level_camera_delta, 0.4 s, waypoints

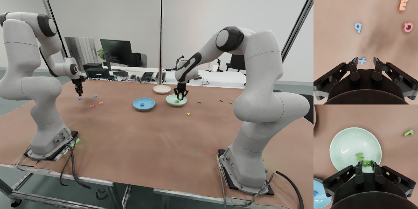R 217 560 1022, 0 100 0, 89 0 -46, 29. L -725 559 1099, -1 100 0, 25 0 -97, 52. Camera 625, 0 53 85, 100 0 0

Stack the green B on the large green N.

R482502505499497499471 L476501505500500499499
